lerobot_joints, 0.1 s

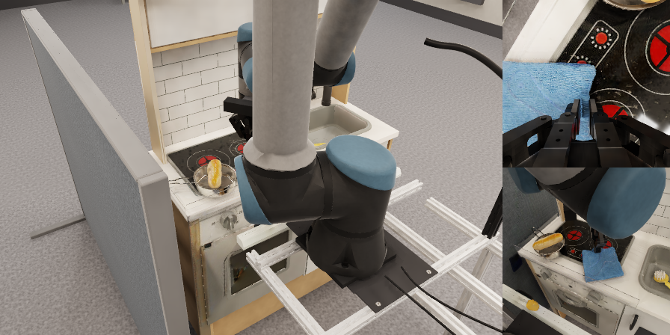R joints -206 -88 142 -144 -90 -152, 366 -28 100, 0 0 -100, 80 59 -1, 9. Camera -386 464 692, 68 -44 -59, -54 -84 0
{"j1.pos": -205.6, "j2.pos": -87.9, "j3.pos": 142.4, "j4.pos": -144.3, "j5.pos": -90.2, "j6.pos": -152.0, "grip.pos": 11}

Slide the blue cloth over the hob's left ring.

{"j1.pos": -203.5, "j2.pos": -87.1, "j3.pos": 141.8, "j4.pos": -145.4, "j5.pos": -90.0, "j6.pos": -153.6, "grip.pos": 0}
